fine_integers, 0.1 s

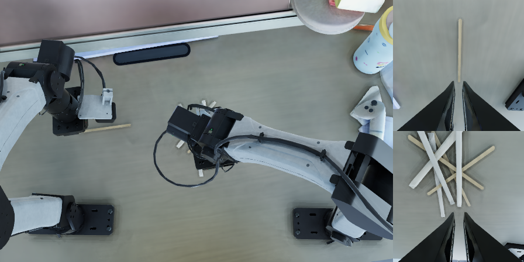R 147 -28 45, 2 1 -100, 20 -98 0, 19. L 223 290 61, -3 -2 -100, -99 -16 4, 16. Camera 1 -1 856, 25 2 -97, 2 -100 -2
14728,-2787,4515,-31194,-3160,-358,1870,22325,29045,6065,23609,-20138,-162,1612

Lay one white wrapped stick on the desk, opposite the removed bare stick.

14686,-2699,4139,-31167,-3243,-182,1804,22998,29079,7335,23759,-20366,326,1534
